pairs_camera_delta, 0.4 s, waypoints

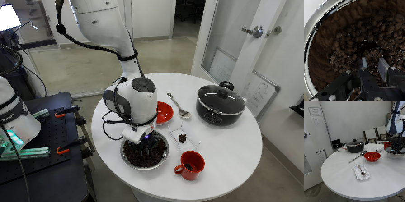R -31 215 695, -2 77 63, 97 -14 21, 23. Camera 658, 3 -77 -64

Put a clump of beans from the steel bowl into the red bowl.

position x=+7 y=-92 z=-28 rotation rx=+0.6 ry=+0.4 rz=+0.6 grip=-23
